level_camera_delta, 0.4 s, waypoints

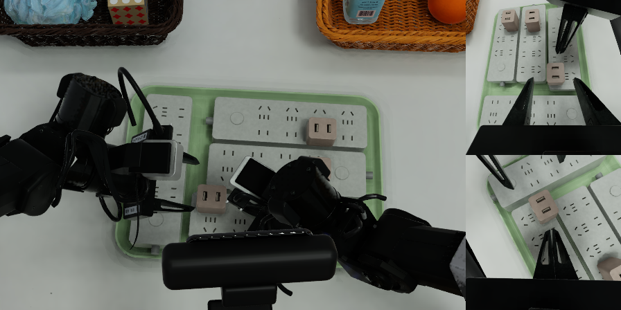R 30 780 214, -60 71 38, 53 0 85, 0. L -51 752 237, 80 59 1, -5 9 -100, 56. Camera 852, 1 94 35, 100 -1 0

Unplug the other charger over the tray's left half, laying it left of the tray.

R500500500 L510509495491500497499
